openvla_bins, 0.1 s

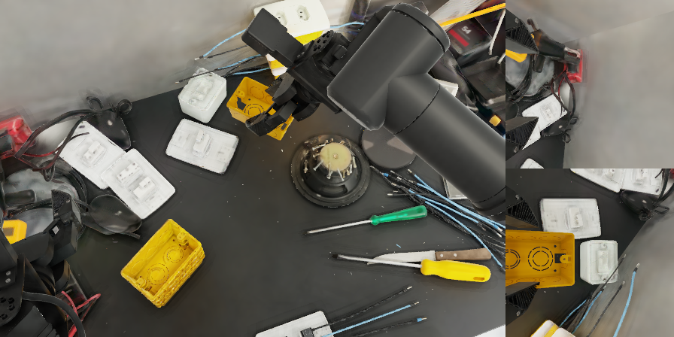R 19 -105 873, -44 13 89, 48 -80 35, 66. L -292 53 663, -35 -45 82, 90 -39 17, 77. Camera 865, 0 -40 -92

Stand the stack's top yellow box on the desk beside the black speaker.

131 124 134 129 131 135 128 128 128 128 128 128 128 180
